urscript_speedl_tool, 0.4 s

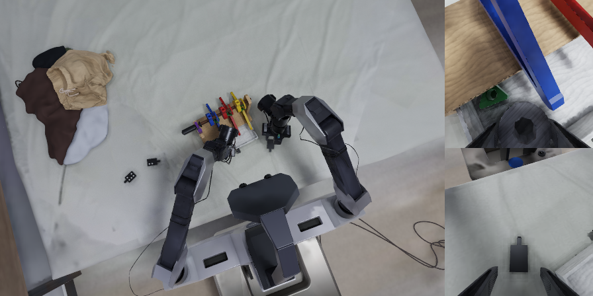R 212 1232 225, -3 95 -31, -100 0 8, 47. L -3 1277 188, 1 98 20, 100 0 -4, 49. Camera 1302, 0 99 15, 100 0 0

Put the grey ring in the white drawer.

speedl(in_tool([0.002, 0.000, 0.017, 0.00, -0.01, 0.00]), a=5) # right
rq_move(125) # right
speedl(in_tool([-0.001, -0.001, 0.001, 0.00, -0.01, 0.00]), a=5) # left
rq_move(87) # left
